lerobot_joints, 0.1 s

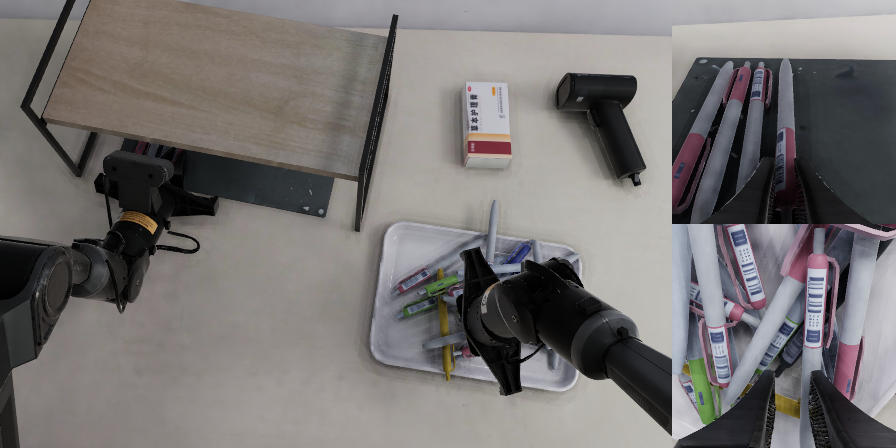R joints 26 103 -50 0 32 99, 285 -157 50, 16 9 -98, -94 -29 -18, 19. L joints -6 139 -55 5 -55 -2, 506 244 15, 91 -15 -38, -16 -99 -1, 10. Camera 81 0 877, 37 2 -93, 5 -100 0
{"right_j1.pos": 26.2, "right_j2.pos": 103.5, "right_j3.pos": -50.2, "right_j4.pos": 0.4, "right_j5.pos": 32.3, "right_j6.pos": 99.1, "right_grip.pos": 19, "left_j1.pos": -5.6, "left_j2.pos": 138.7, "left_j3.pos": -54.5, "left_j4.pos": 5.0, "left_j5.pos": -54.8, "left_j6.pos": -2.3, "left_grip.pos": 10}

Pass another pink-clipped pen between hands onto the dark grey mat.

{"right_j1.pos": 26.7, "right_j2.pos": 103.4, "right_j3.pos": -48.0, "right_j4.pos": 1.0, "right_j5.pos": 30.9, "right_j6.pos": 98.6, "right_grip.pos": 20, "left_j1.pos": -5.6, "left_j2.pos": 138.7, "left_j3.pos": -54.5, "left_j4.pos": 5.0, "left_j5.pos": -54.8, "left_j6.pos": -2.4, "left_grip.pos": 23}
